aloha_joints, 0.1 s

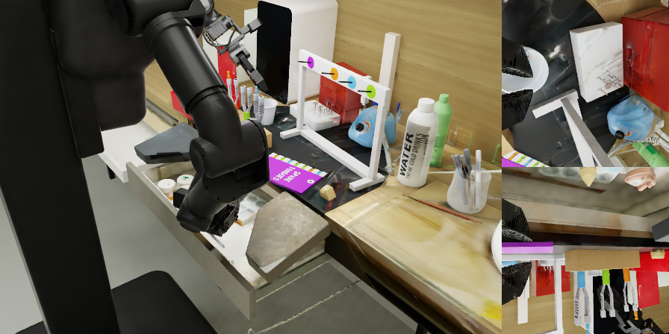R joints -5 -54 86 -99 41 30 -56, 264 -144 17, 84 54 -8, 9 0 100, 26. L joints -48 45 -44 -85 80 62 -5, 535 136 123, 31 -61 -73, -46 -77 44, 16. Camera -380 -1075 737, 49 70 -52, 81 -58 -1
[-0.846, 0.780, -0.764, -1.478, 1.395, 1.085, -0.085, 0.17, -0.089, -0.947, 1.503, -1.720, 0.716, 0.526, -0.983, 0.28]

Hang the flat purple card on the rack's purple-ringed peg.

[-0.846, 0.780, -0.764, -1.478, 1.395, 1.085, -0.085, 0.16, -0.071, -0.879, 1.495, -1.638, 0.715, 0.556, -1.045, 0.27]
